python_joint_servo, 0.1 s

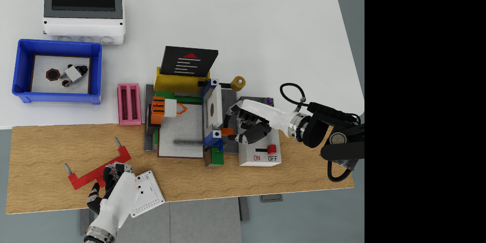R joints 87 -22 -37 100 -11 -30 -7, 330 -24 116, -34 88 -33, 94 31 -13, 16, tips -110 118 150, -123 161 166, -106 114 121, -122 112 104, -143 110 95. L joints 40 7 -77 -107 -119 18 -5, 236 245 57, 40 31 -87, 50 -86 -8, 39, tips 48 107 187, 51 181 197, 52 125 145, 71 129 131, 93 133 126. Camera 153 203 774, 29 -17 -94, -4 -98 17
right.servo_j([1.519, -0.386, -0.641, 1.748, -0.192, -0.515, -0.127])
right.gripper.move(0.016)
right.move_thumb(-0.110, 0.118, 0.150)
right.move_index(-0.123, 0.161, 0.166)
right.move_middle(-0.106, 0.114, 0.121)
right.move_ring(-0.122, 0.112, 0.104)
right.move_little(-0.143, 0.110, 0.095)
left.servo_j([0.705, 0.116, -1.349, -1.875, -2.075, 0.308, -0.093])
left.gripper.move(0.039)
left.move_thumb(0.048, 0.107, 0.187)
left.move_index(0.051, 0.181, 0.197)
left.move_middle(0.052, 0.125, 0.145)
left.move_ring(0.071, 0.129, 0.131)
left.move_little(0.093, 0.133, 0.126)

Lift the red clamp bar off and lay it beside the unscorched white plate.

right.gripper.move(0.000)
right.move_index(-0.123, 0.160, 0.166)
left.servo_j([0.695, 0.134, -1.359, -1.850, -2.183, 0.290, -0.101])
left.gripper.move(0.000)
